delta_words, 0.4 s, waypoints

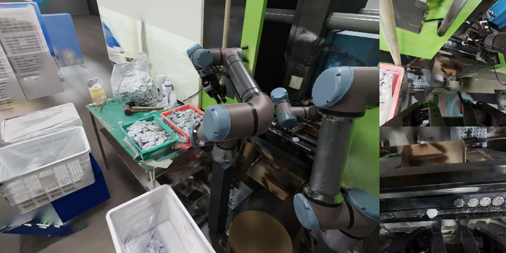R 572 692 1026, 45 84 31, -56 0 83, 29. L 173 513 1015, 50 86 -10, 59 -42 -68, 38. Camera 823, 0 56 83, 100 0 0

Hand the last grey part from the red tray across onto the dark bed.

R right 9 down 25 away 6 tipaway 0 close 11 L right 0 close 1
